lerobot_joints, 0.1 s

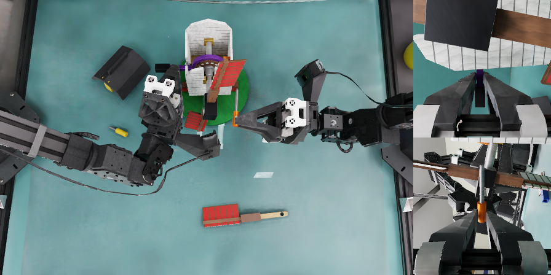R joints 0 16 61 3 -83 89, 3 -58 163, 4 99 13, 2 13 -99, 9. L joints -15 21 26 82 83 -49, 101 62 149, 95 -24 -18, -18 1 -98, 8. Camera -165 -11 786, 22 2 -98, 1 -100 -2
{"right_j1.pos": 0.0, "right_j2.pos": 15.9, "right_j3.pos": 61.3, "right_j4.pos": 2.9, "right_j5.pos": -82.8, "right_j6.pos": 89.2, "right_grip.pos": 13, "left_j1.pos": -14.9, "left_j2.pos": 20.5, "left_j3.pos": 25.9, "left_j4.pos": 82.0, "left_j5.pos": 82.6, "left_j6.pos": -49.2, "left_grip.pos": 11}

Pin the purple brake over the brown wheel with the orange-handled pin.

{"right_j1.pos": -1.2, "right_j2.pos": 17.6, "right_j3.pos": 60.1, "right_j4.pos": 1.4, "right_j5.pos": -86.1, "right_j6.pos": 93.8, "right_grip.pos": 0, "left_j1.pos": -14.9, "left_j2.pos": 20.5, "left_j3.pos": 25.9, "left_j4.pos": 82.0, "left_j5.pos": 82.6, "left_j6.pos": -49.2, "left_grip.pos": 0}
